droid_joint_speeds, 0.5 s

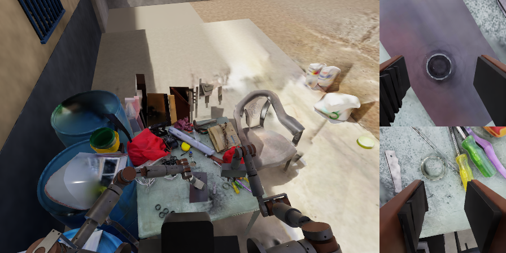R joints -59 83 89 -93 10 122 19, 487 -272 119, 1 -1 -100, -8 -100 0, 31. L joints 4 101 35 -48 84 -43 139, 492 -57 58, 30 -21 -93, -58 -81 0, 52. Camera -114 -10 1256, 68 -1 -73, -3 -100 -2

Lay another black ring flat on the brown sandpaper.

[0.00, 0.00, 0.00, 0.00, 0.00, 0.00, 0.00, 0.57, -0.19, -0.08, -0.05, -0.27, 0.03, -0.07, -0.15, 0.28]
